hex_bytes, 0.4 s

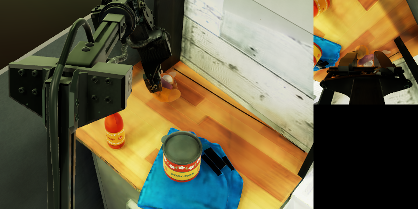R -1 547 508, 27 96 1, -9 1 100, 29. Camera 621, 0 77 63, 100 0 0

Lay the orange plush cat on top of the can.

8078067FC8008008008C0
